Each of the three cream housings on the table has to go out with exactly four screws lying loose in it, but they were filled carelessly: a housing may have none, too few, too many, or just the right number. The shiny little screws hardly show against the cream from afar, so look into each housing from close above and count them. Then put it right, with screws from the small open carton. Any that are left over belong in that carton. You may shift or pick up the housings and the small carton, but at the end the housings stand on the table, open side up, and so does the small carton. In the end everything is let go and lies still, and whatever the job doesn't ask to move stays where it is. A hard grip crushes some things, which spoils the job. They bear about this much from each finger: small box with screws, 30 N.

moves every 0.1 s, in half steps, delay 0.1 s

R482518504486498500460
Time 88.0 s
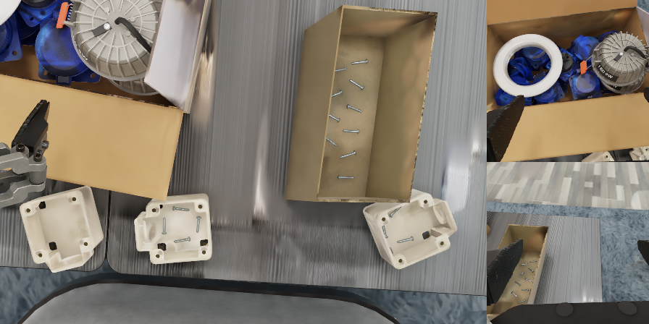C594 R565621246499557582600499502101e571528110 L459621259515581556597499475100e410530137

R464536506472494499460
R446536518459476496460e557532556
R442540521447462496460e589544591
R453528527453446491460
R455522527461438490465
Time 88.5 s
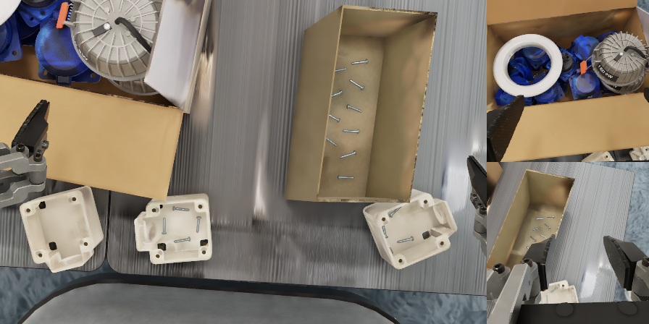C594 R553633246484585550596501529032e586532128 L459621259515581556597499475100e410530137

R470526519468434485480
R472528515472432483491
R488538501475422475500e647398788
R500542496477414470500e575404775
R512542503480412466500e521420743
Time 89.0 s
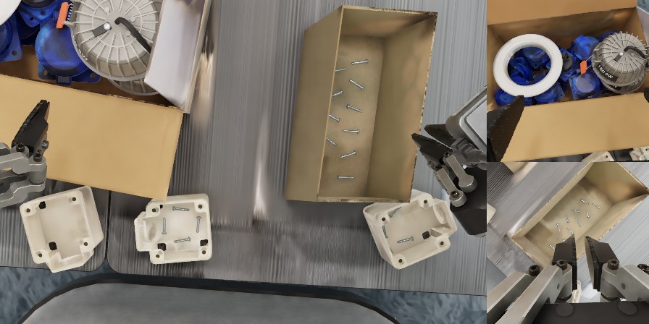C594 R540639247475595518567504574013e615525175 L459621259515581556597499475100e410530137

R513540511486410465500e479442706
R508536519494416468500e451466658
R492534519499430476500
R493528507500454484500
R496520504501474490500
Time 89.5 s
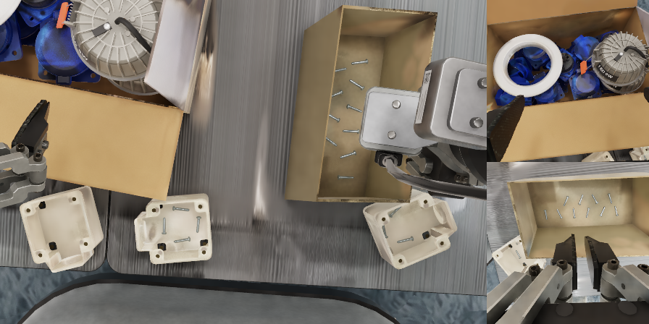C594 R538648249491600501508500600012e610516212 L459621259515581556597499475100e410530137

R504510502499488494500
hold
R502500504
hold
hold
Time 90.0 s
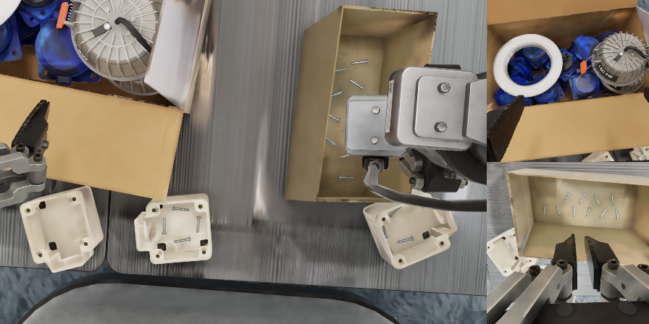C594 R539649249494600500503500600012e606517216 L459621259515581556597499475100e410530137

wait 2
R498516498
R495532494
R495556491
R497572492
R501584494
R504588496
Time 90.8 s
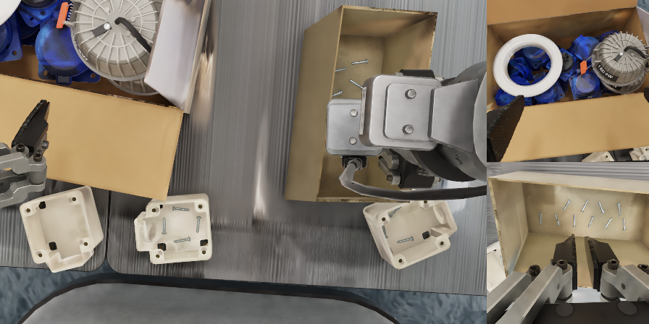C594 R537662249493600500502500600012e599523216 L459621259515581556597499475100e410530137

R506582495
R508572497
R510552497
R508534497
R506516497
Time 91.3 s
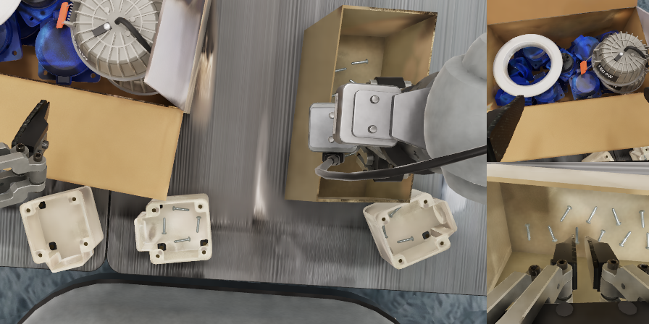C594 R537677249494600500502500600012e588530215 L459621259515581556597499475100e410530137

R502506498
R502502496
R502502496
R500502496
R500502496
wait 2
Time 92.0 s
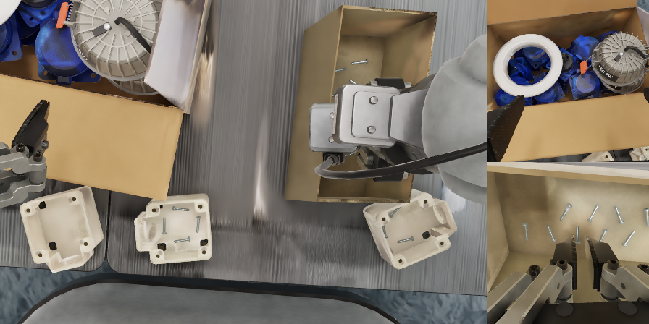C594 R537678249494600500503500600012e587531215 L459621259515581556597499475100e410530137

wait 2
R500504500
R500508498
R500508500
R500506500
R500504502
R498504500
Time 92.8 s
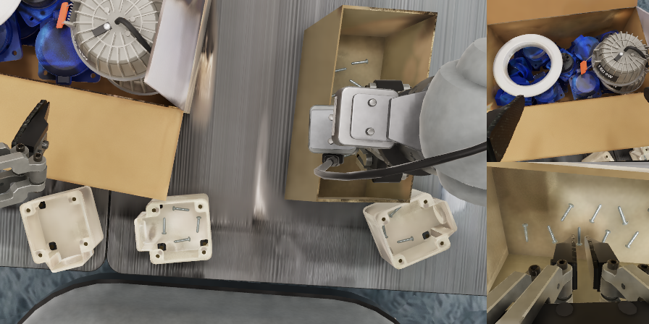C594 R537679249494600500503500600012e586532215 L459621259515581556597499475100e410530137

R498504500
hold
R500504500
hold
R498504500
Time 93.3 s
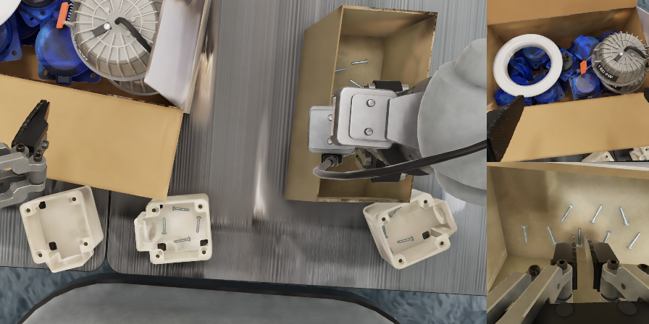C594 R537680249494600500503500600012e586532214 L459621259515581556597499475100e410530137

hold
R500500500
hold
R500498500
R500496500
hold
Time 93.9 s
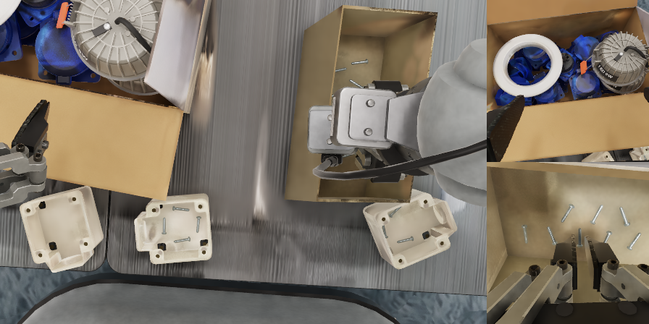C594 R537680248494600500503500600012e586532214 L459621259515581556597499475100e410530137

R500500502500500500495
R500502504500500500495
R500502504500500500495
R500500500500500500495
hold
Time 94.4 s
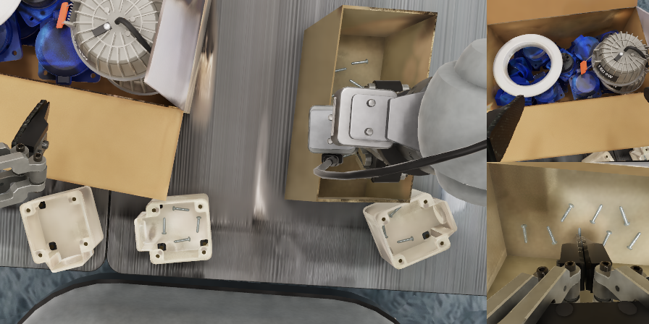C594 R537680249494600500503500600001e586532214 L459621259515581556597499475100e410530137

hold
hold
R502482500
R502464500
R501434506
R496414504
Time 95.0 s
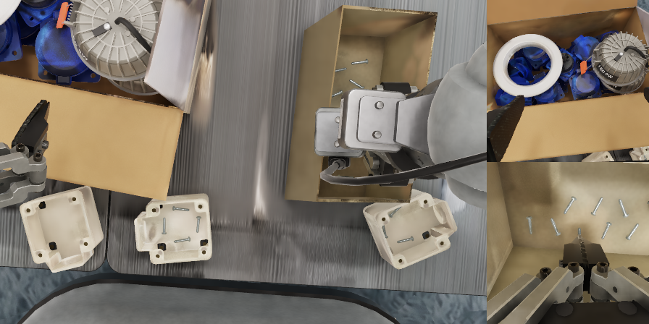C594 R539674248496600500503500600001e592528215 L459621259515581556597499475100e410530137

R492406505
R488404503
R495406492
R504410483498502502500
R517414456496504500500
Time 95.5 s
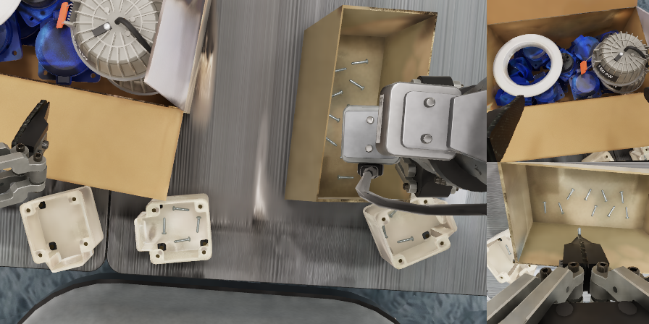C594 R542652246496600499504501600001e606516216 L459621259515581556597499475100e410530137

R525412439496504498500
R528446430496502498500e527406547
R538478441498498496500
R531534438494504497500
R520570443494508497500e482532498
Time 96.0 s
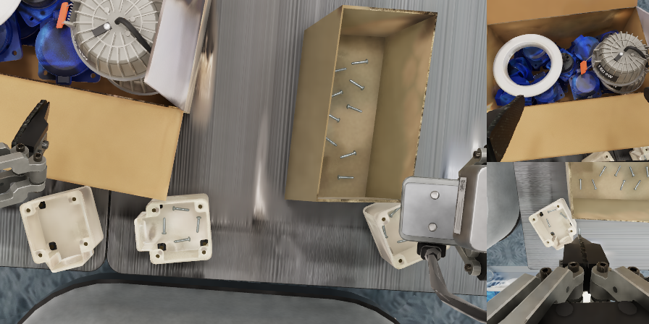C594 R549643231497600496508504600001e613504219 L459621259515581556597499475100e410530137

R515598454494508497500e459550509
R515610472493504495500
R513586487495504494500
R509556493
R506526497
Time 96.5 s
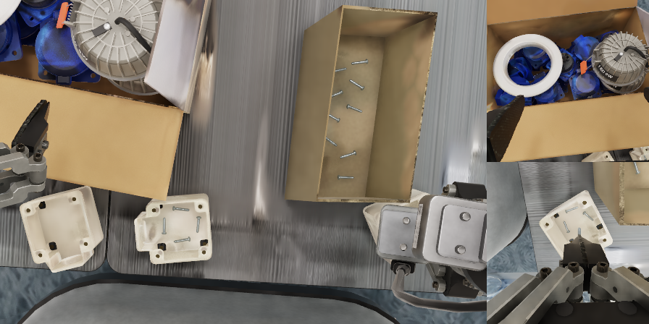C594 R551664224499600492513509599001e605514219 L459621259515581556597499475100e410530137

R500508500
hold
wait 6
R498514496
R497526494
R499538492
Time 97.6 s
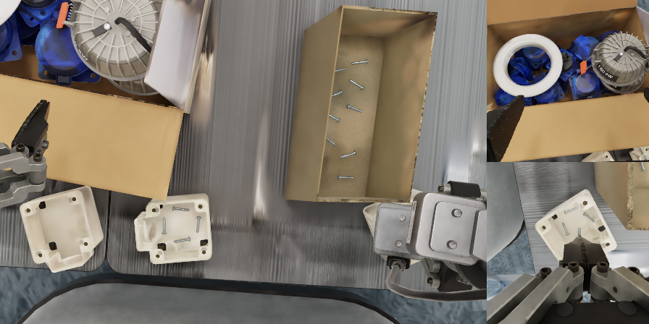C594 R550667223499600491513509599001e602517219 L459621259515581556597499475100e410530137

R504546496
R506546497
R508542497e470518505
R508528497500500500512e477510509
R508518499500498500511
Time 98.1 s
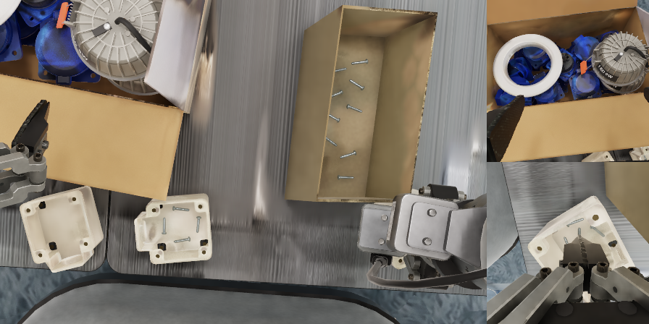C594 R549677222498600491513509599003e597522219 L459621259515581556597499475100e410530137

R510508503502500498509
R504502500
hold
hold
hold
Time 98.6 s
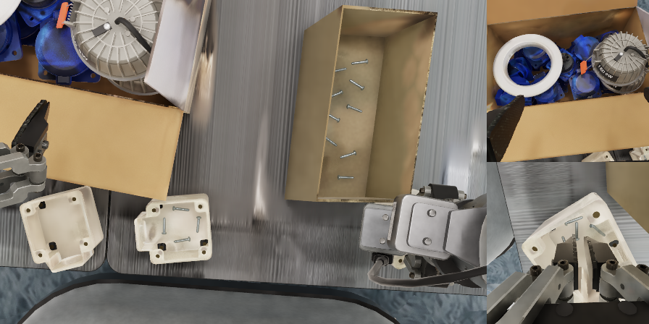C594 R550678223499600492513508599011e597522219 L459621259515581556597499475100e410530137

hold
R500486502
R502474502
R501450510
R499434512
R494406519504502502500
R490384521506504503500e558420514
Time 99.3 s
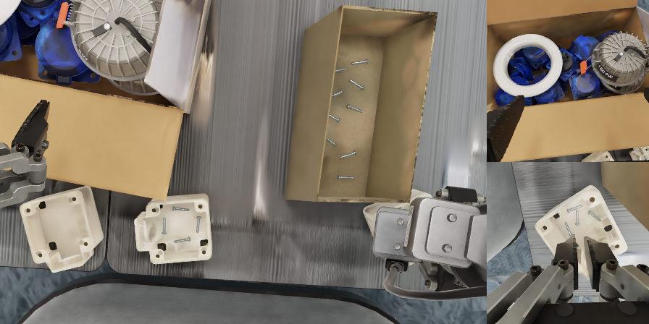C594 R552665223500600492515508599011e604514220 L459621259515581556597499475100e410530137

R482376534509506505500e554416514
R481382542511504505500
R474410553509504505500
R469438564509506505500
R465480580510506503500e472480541
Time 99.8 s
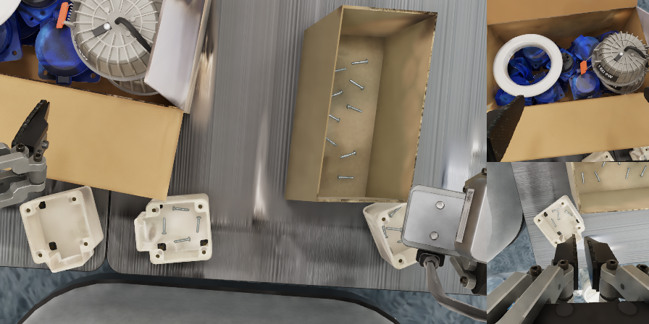C594 R547640234496600499520501598011e611501223 L459621259515581556597499475100e410530137

R464512589510506501500e449496552
R471546588510504499500
R481570579508506499500
R489558544
R500534520e464508522
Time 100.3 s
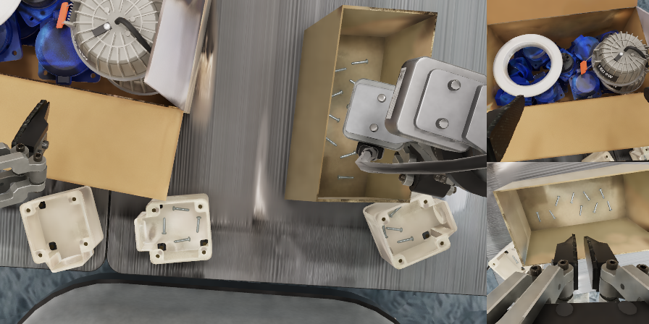C594 R538650252495600506524495597011e601503231 L459621259515581556597499475100e410530137

R503514508e480494518
R507504509
R505500509
R503500506
R503498506
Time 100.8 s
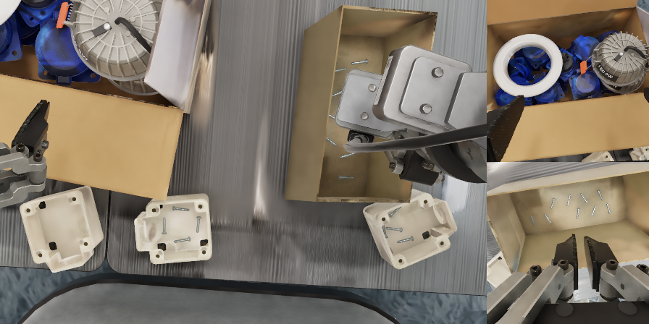C594 R539652252496600506525496597011e597504233 L459621259515581556597499475100e410530137

R503498506
R500500504
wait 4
R500516500
R498532502
R500552500500498500500
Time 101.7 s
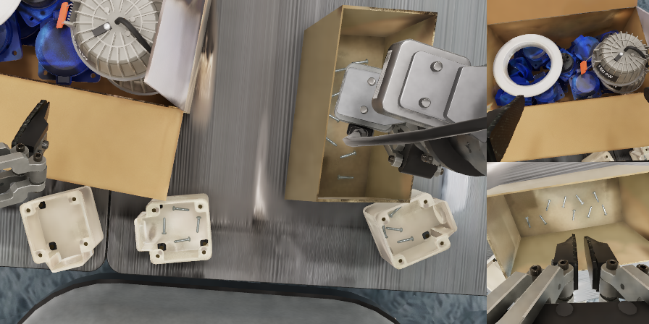C594 R538655254495600507525495597011e595507233 L459621259515581556597499475100e410530137

R500566500
R504574500e449544498
R504576500e447548494
R506570503
R506564501
